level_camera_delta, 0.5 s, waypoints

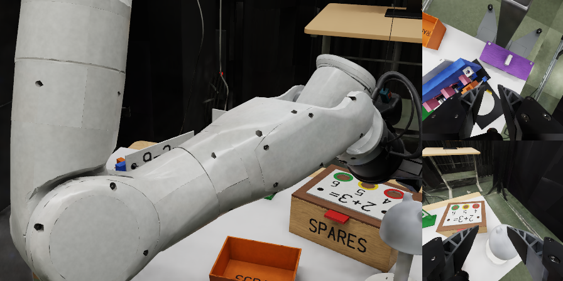R 274 383 690, 56 65 51, 69 -3 -72, 56. L -224 447 897, 0 98 -19, -99 -2 -10, 26. Camera 611, 0 42 91, 100 0 0

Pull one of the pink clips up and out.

R508503563501497500501 L522488517503482501499
